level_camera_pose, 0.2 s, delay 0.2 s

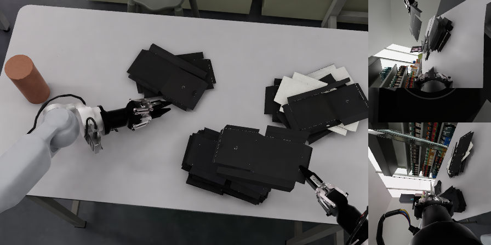R 256 911 249, -58 16 80, 20 98 -6, 1. L -45 1079 468, 89 28 36, -17 94 -31, 25. Camera 1117, 0 93 36, 100 0 0
R564728312442516580520598494001 L489770367589528536483594469025

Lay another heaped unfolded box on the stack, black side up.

R564728312442517580520598494000 L489771367589529536482594470023
